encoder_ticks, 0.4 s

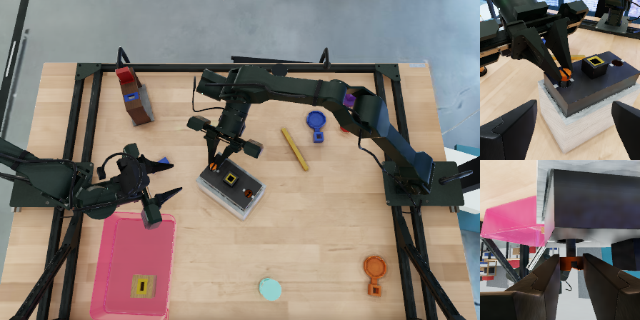R joints -18 136 119 -60 -59 102, 23 58 138, -77 39 -50, -44 -90 -2, 16. L joints -26 59 32 -7 -44 -26, -26 149 180, 35 -84 -41, -92 -38 0, 55. Camera -226 -8 932, 31 0 -95, 0 -100 -1
1849,3596,3400,1370,1374,3208,16,1752,2717,2408,1970,1547,1750,55

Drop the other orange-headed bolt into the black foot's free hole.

1848,3599,3394,1378,1372,3204,0,1752,2717,2408,1970,1547,1750,55
